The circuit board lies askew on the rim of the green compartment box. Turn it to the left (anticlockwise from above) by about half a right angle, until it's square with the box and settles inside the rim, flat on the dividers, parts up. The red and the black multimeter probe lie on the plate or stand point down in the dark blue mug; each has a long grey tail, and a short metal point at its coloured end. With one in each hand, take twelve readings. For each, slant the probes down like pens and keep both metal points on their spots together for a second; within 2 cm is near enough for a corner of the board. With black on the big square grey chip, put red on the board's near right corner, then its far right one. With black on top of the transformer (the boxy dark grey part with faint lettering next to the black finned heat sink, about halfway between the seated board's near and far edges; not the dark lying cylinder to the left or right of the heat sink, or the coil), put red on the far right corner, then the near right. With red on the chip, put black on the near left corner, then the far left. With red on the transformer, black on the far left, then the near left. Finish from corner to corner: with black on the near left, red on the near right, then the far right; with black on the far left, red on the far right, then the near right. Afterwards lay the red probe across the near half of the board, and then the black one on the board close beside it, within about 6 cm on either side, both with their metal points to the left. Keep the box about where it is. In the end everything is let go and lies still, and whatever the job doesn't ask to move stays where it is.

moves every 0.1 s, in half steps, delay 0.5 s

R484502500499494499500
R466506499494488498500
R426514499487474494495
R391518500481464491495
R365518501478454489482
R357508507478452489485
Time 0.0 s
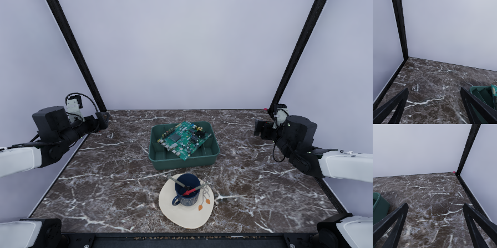C540 R586599368509523597599503490095 L406594372505525597598478500095

R386500508482460490480
R411498507487468491488
R432498504488476492481
R437494505491478492487
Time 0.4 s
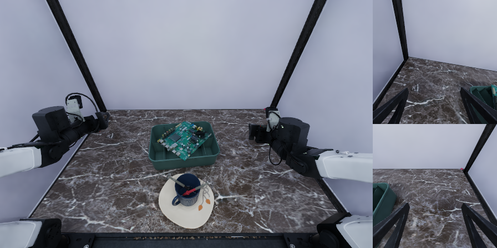C540 R573604367495532595600500505085 L406594372505525597598478500095

R411494507488470492477
R386496506485460492484
R390496504485462492488
R407498503488466492500
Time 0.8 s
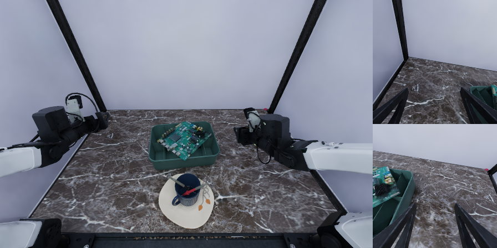C540 R558606367480541589597497522064 L406594372505525597598478500095

R428496500490474494500
R436492503493476496500
R409494503490468494500
R381498502485458492500
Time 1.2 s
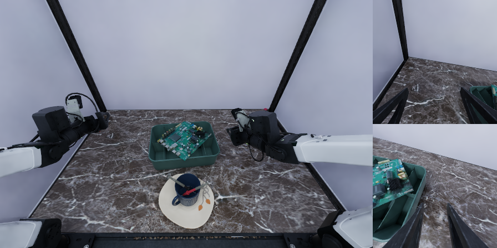C540 R544609367468549581592496539038 L406594372505525597598478500095

R358502500481450491500
R352506495478446489500
R383506490481456491500
R414504488484464491500
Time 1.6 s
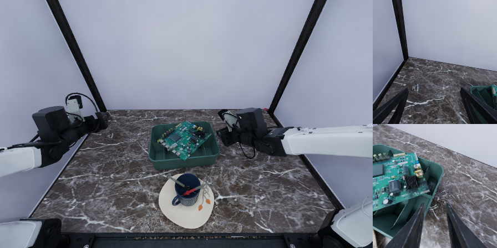C540 R535611366461556573587497550037 L406594372505525597598478500095

R454500486490476494500
R477492493496486496500
R486486498500492500500
R487482502501494501500
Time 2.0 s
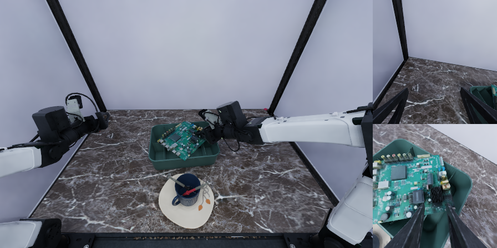C540 R513613368448564556573499568037 L406594372505525597598478500095

R488478505503496503500
R486478507503496503500
R488478508506496502500
R492486503
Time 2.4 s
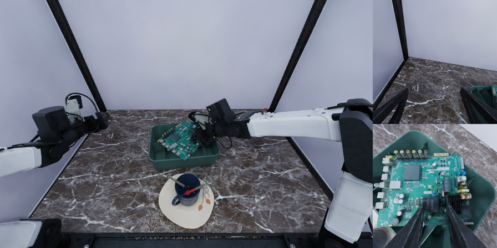C540 R509616365446569548567501574037 L406594372505525597598478500095

R497498500
hold
hold
hold
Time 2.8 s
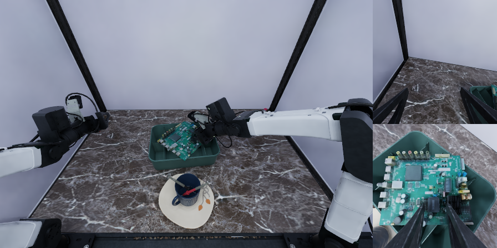C540 R508613366445568548566501575037 L406594372505525597598478500095

R500512500499502499500
R499524499496502496500
R499532499494500495500
R500536500494502495500
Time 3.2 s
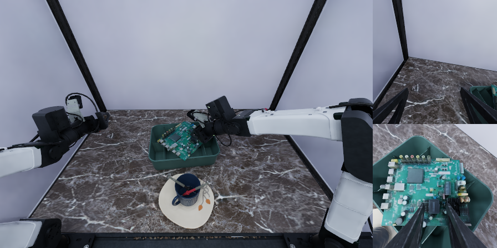C540 R508613366444568548566500576037 L406594372505525597598478500095

R503526503496502496500
R503518503
R503510503
R503508503499502499500
R503506503
R503506503
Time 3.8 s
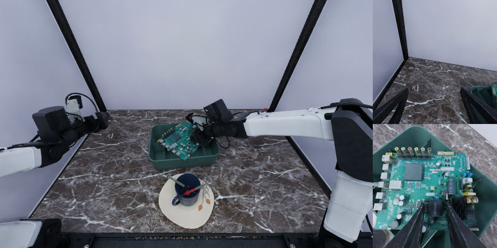C540 R507618365446571545565501576037 L406594372505525597598478500095

R503504503
hold
hold
hold
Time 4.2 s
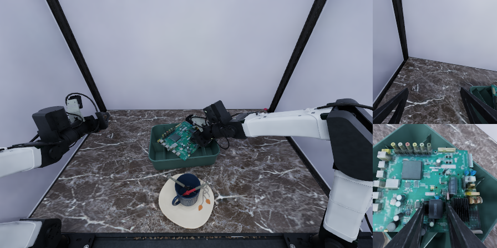C540 R507619365446571545565501576037 L406594372505525597598478500095

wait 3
R501500501500502500474
R501500501499502501474
R501500501499500501483
R501500501499500501489
R500500500500500500489
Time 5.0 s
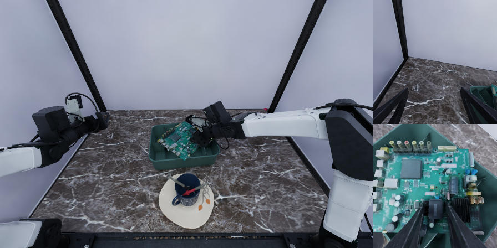C540 R507620365447572545565501576037 L406594372505525597598478500095

R499500499500500500489
hold
hold
R500488500
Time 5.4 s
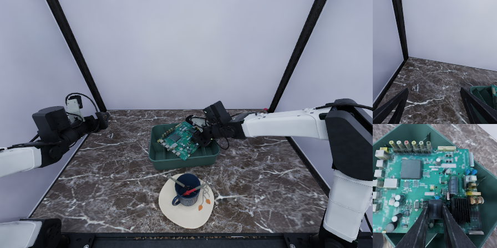C540 R507620365447572545565501576023 L406594372505525597598478500095

R500478500
R500464500
R500450500
R500446500
R499444501
R499446504506502505490
R498448506507502507490
R498450506507502507490
R498450506507500507490
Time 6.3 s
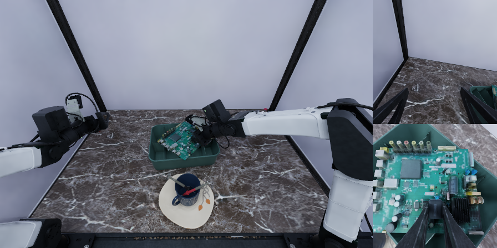C540 R508619365448574543565501576023 L406594372505525597598478500095

R495450506506500508490
R495452506508500509490
R495454506509500508490
R493456507509500508490
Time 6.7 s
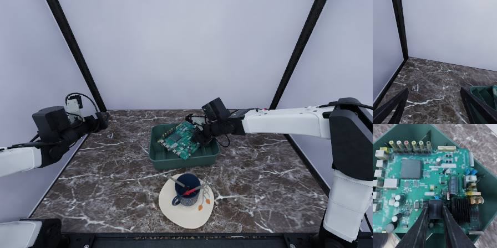C540 R508618365449575542565502576023 L406594372505525597598478500095

R492464512509492508490
R491476513507484507490
R490494515506470502490
R491504516504458501490
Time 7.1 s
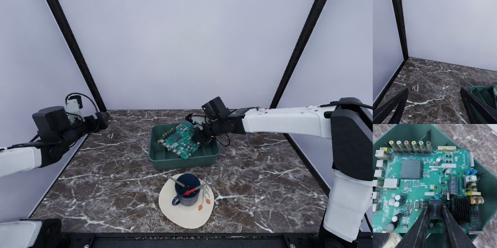C540 R508617365449576542565502576023 L406594372505525597598478500095

R496510523506452500490
R496524523503448497490
R492546515500446494490
R491562508494446492490
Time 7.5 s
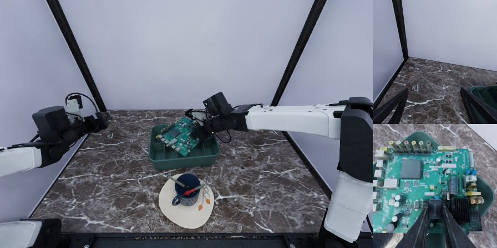C540 R506611365445572542562501579023 L406594372505525597598478500095

R492566501492448491490
R493562499493450493490
R496556496493456493490
R498554493491460495490
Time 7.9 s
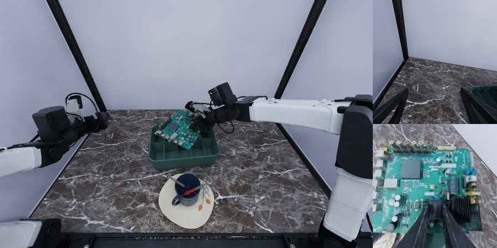C540 R506604370435567536546497589023 L406594372505525597598478500095

R498556493490462496490
R498560493490460496490
R498564496487460497490
R501568496487460497490
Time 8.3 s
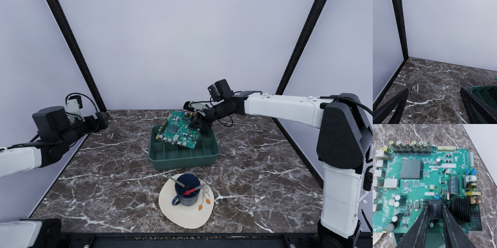C540 R505605372431568525528494596023 L406594372505525597598478500095

R504570493486462495490
R505572488484462497490
R505570486484464497490
R503570484483466498490
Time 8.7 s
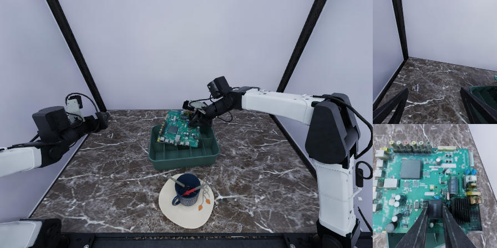C540 R504605374429568517514490599023 L406594372505525597598478500095

R506568478480474498490
R507564477479482500490
R508560475477486499490
R507554480479490500490
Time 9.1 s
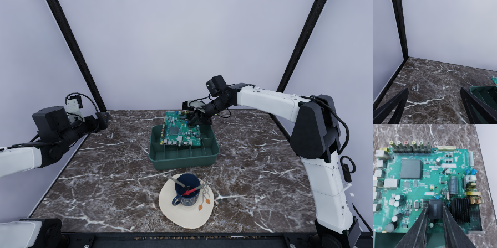C540 R503606377428569509500487599023 L406594372505525597598478500095

R506554481479490500490
R505554483480492501490
R505552486480494501490
R503538487486496501490
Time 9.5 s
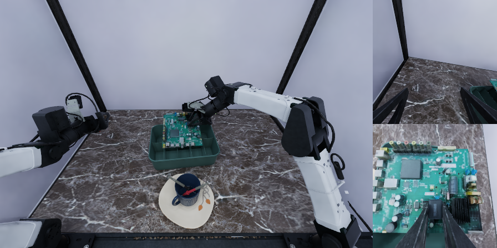C540 R503608376429570504493487599023 L406594372505525597598478500095

R501518487490496502490
R499506489493496502490
R499504489
R501506493
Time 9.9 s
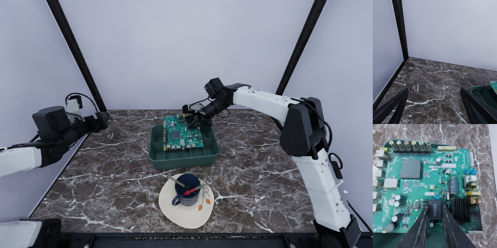C540 R504612376429570499491492599023 L406594372505525597598478500095

R501506499
R501506501
R500506500
R500506500
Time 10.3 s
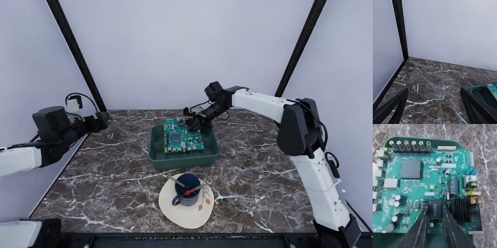C540 R504614374428569495489496599023 L406594372505525597598478500095

hold
hold
hold
R501510501
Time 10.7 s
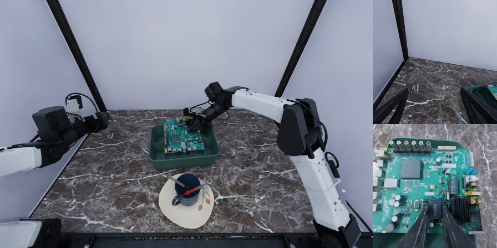C540 R504614374428569494489496599023 L406594372505525597598478500095

R501520501499500499490
R501530501497500497490
R500534503497500497490
R499534504497500497490
R499528504
R499520507500500500490
R499514507
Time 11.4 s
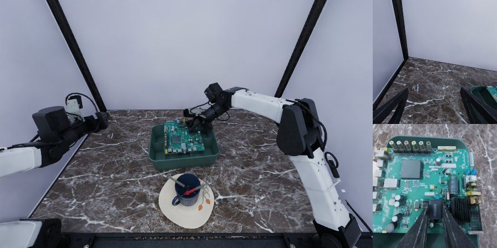C540 R504616374429570493489498599023 L406594372505525597598478500095

R499510507501500501490
R498506509
R499504507
R499504507
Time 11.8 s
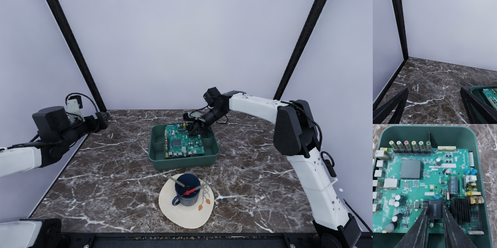C540 R504622373430571491489502599023 L406594372505525597598478500095

R499504507
R499504507
R500502506
R500502506
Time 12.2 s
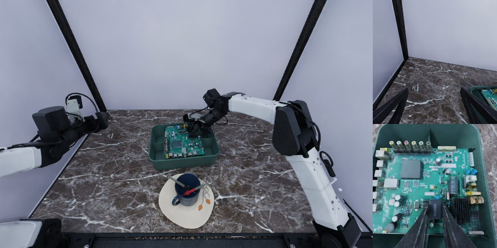C540 R504623373430571491488502599023 L406594372505525597598478500095

R502502504
hold
hold
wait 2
R500502500499502499514 L510502495496504499500
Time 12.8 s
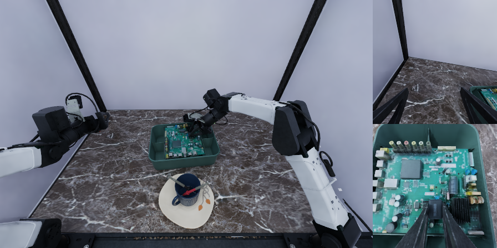C540 R504623374430571491488501599023 L406594372505525597598478500095

R500500500499502499512 L518504489490506499500
R500500500499502499510 L544510472476514497500
R503504500 L567510458466524496500
R503490500504502498500 L594504442454532494492
R504476501506502500500 L608508430446538492492
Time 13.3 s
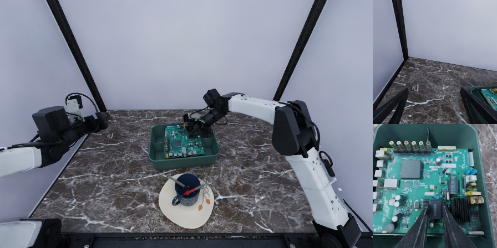C540 R504623374429570491488501599024 L406594372505525597598478500095

R505446486501508499500 L613522421436540491481
R509416468496514499500 L611538414430538492486
R514420435473528492500 L589540421437532493481
R518424407455538484500 L571540432444526494490
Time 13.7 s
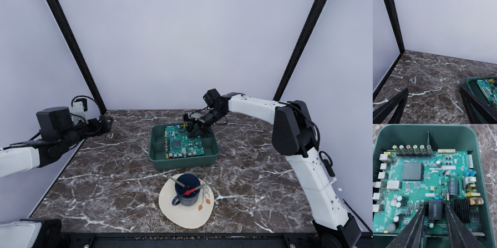C540 R504622374429569491488501599034 L413596367513538592597478495092

R519446388441544480500 L551534446454518494486
R518474380430546473500 L543518455464514495492
R515492396437540474500 L551508457467516495482
R515496417449534476500 L558506455466518494487
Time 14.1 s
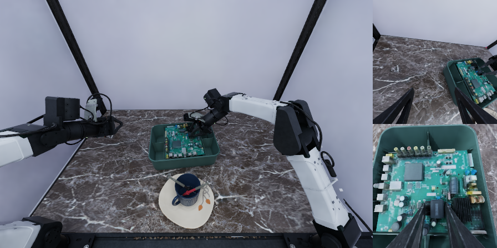C540 R505619372428569491494506600034 L430597358531559574594473482071

R516492437462528480500 L577510443454526491478
R514486445472522483500 L592516429444530491486
R517480430465526482495 L589516426444530491488
R517480411455530479495 L581514427448526492500
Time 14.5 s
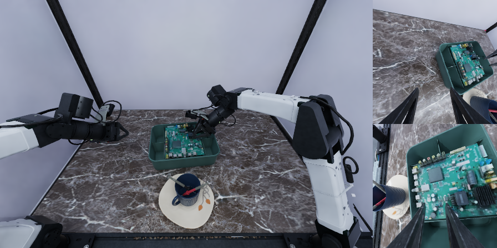C540 R507613358431570484514535593034 L436602351537572559593469480053

R516480400448532478500 L557508438458520493500
R515478401448532481500 L546502448466516494500
R512480417456528483500 L545500452467516492500
R511482430464522487500 L550498453467516492500
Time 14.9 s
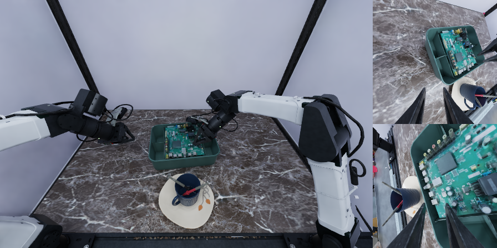C540 R509615352433571479529551581033 L448604345545581537589462474030

R509480433465522488500 L571504438456524493500
R510482426461522487500 L589506424444530491500
R514482403448530483500 L605510409434536490500
R514478387436536481500 L608512398426538490500
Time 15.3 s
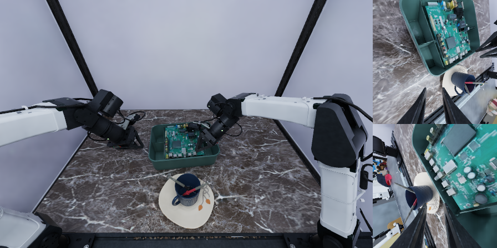C540 R511615340436571471545565561030 L455606338548585519586457473028

R517478379431540479500 L600508399427536492500
R511474385432542480500 L589500402433534491500
R507476410447536485500 L563490420446526492500
R503480430457528488500 L543482434457520491500
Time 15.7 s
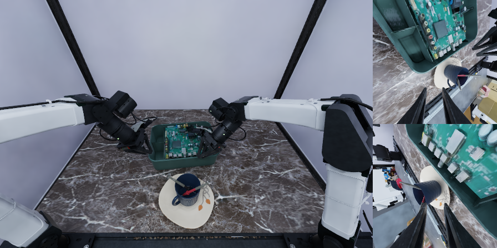C540 R512615333436569466556572541030 L467608332551586495581450471028

R499482459476518494500 L523476453471512493500
R496486475487508497500 L509476465478508494500
R496488480 L504478474484504497500
R497486482 L503480479487504497500
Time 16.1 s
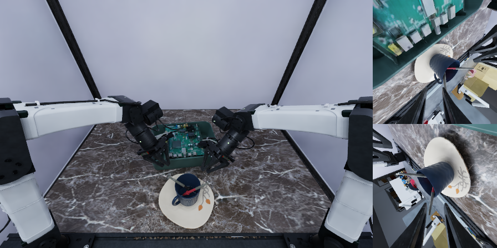C540 R515614317436563456569573504030 L482613322549579463576441474028

R500488482 L504482480487504497500
R499488483 L503484481490504496500
R500488484 L503486484490504496500
R502492489 L501492487493502499500
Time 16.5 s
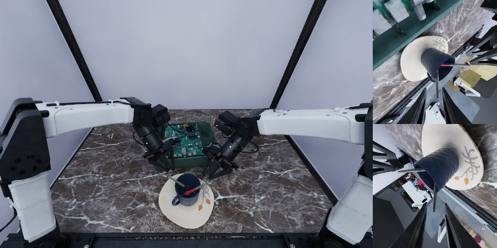C540 R515614314434560455570570490030 L484612319549575455574438476028

R504498493 L501496493
R505504497
R505508497
R504506498
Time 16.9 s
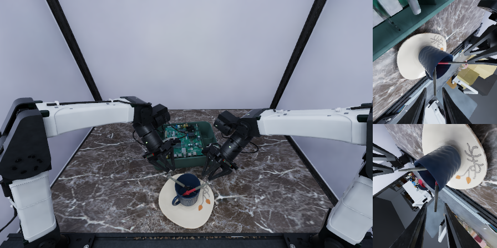C540 R514612312434560455570571491030 L485611317549573453573436477028

R503506500
R503504500
hold
hold
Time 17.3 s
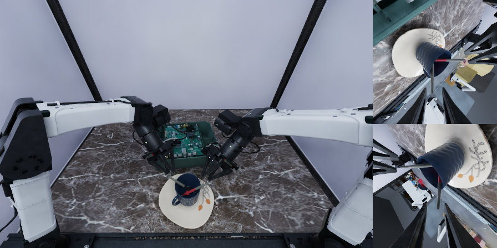C540 R514611312433560455569572492030 L485610316549572450573435478028

hold
R493510493497498497500 L505512494500504500500
R486518485496494496500 L510522485497508503500
R480526480494492495500 L514532481496510504500
R477532477493492493500 L516534476496512504500
R479532484493494493500 L513526482497510503500
R481526491494494495500 L511518488500508500500
R484520497496496496500 L508510494501506499500
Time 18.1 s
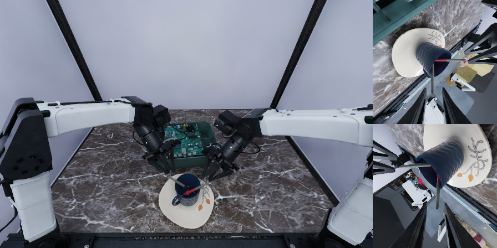C540 R514612311434560454570571492030 L485611315548572449573436478028

R485516502 L505508497
R485508505 L504504498
R486502509 L503502500
R486502509
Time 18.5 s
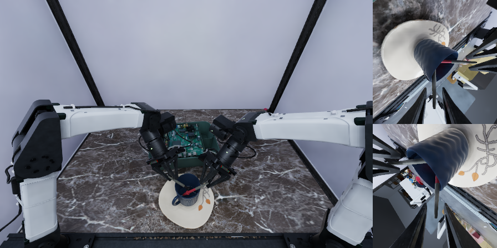C540 R512615307438560449573569493030 L487616312543571445574437476028

R486502509
R486502509
R488500511
R489496509
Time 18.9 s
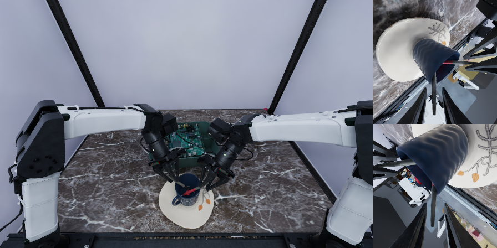C540 R512617306440560448574567493030 L488616311542571444574437476028

R492494506
R497496503
hold
hold
hold
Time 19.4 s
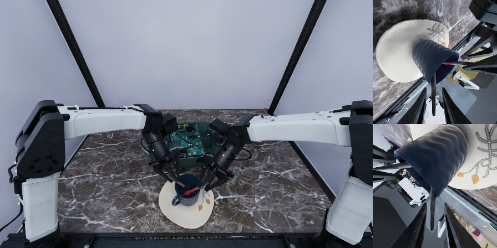C540 R511618306440560447574567492030 L488616312543571445573437475028

hold
R500500500500500500471 L499502499499500501471
R500500500500500500471 L499502499499500501471
R500498500500500500484 L499502499499500501485
R500500500500500500493 L499502499499500501493
R500500500500500500494 L499502499499500501493
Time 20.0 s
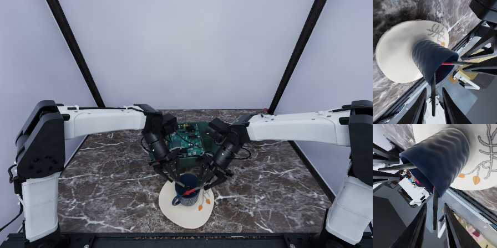C540 R511617307440560447574567493030 L488616312543571445573437474028

R500500500500500500494 L499502499499500501493
hold
hold
R500488500 L496488499
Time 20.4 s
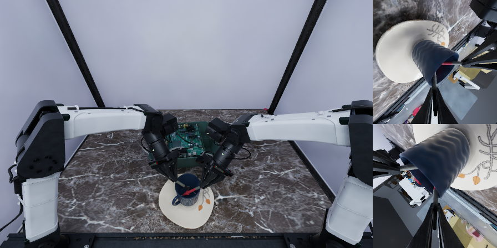C540 R511617307440560448574567493007 L488616312543571445573437474007

R503476500 L496474499
R506446500 L490440499
R511418499 L489406501
R515394498 L483378504
R524378494 L476364503501496499493
R536390502500508500494 L468388512501486499493
R546408509500516500494 L463416521501476499493
R548444515500520497494 L462444531500470497493
R541466520498522496494 L470460534501468496493
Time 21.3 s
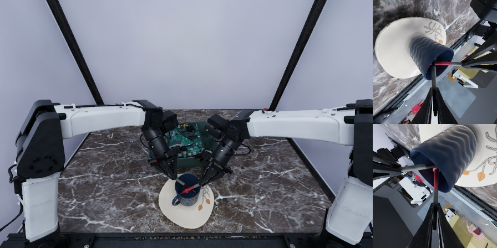C540 R509610307440560447573568493007 L488609312542571444573437474007

R539484529498528496494 L473474546502460494493
R542496540498536496494 L478480558504454490493
R545502540500536497494 L485476559506456487493
R538502539501532499494 L492472554509462487493
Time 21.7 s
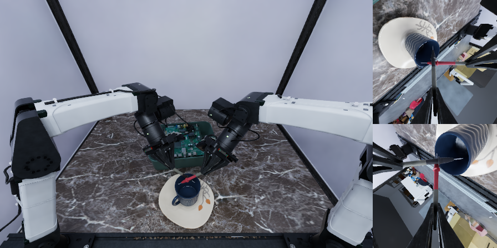C540 R512596309436560451572569491007 L485597314546572447574436477007

R532502539504532498494 L494472564513460485493
R534506543504534498494 L489476576516454485493
R537510546504536498494 L484478582515452486493
R537506549504536498494 L486476576516454488493
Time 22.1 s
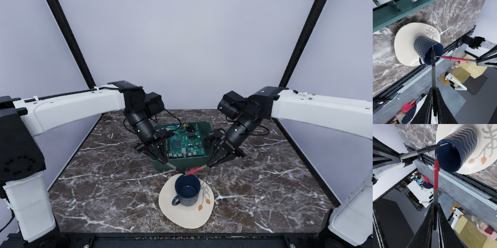C540 R517594313431559458570568480007 L480597318553571453577437492007

R534504546506534500494 L491476567515458489493
R531506543505532497494 L490478563514460491493
R540508554505540497494 L479478581515448489493
R548508566507550498494 L471480600516438488493
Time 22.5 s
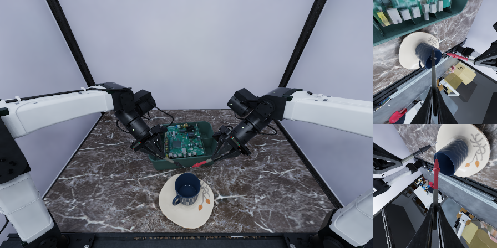C540 R520594318425559468567569470007 L478597324562569464576435505007

R548510564507548498494 L472478595516440488493
R542506556507542498494 L480472586518448489493
R527502539506528500494 L491468567516464490493
R519506527504518498494 L496470550515476492493
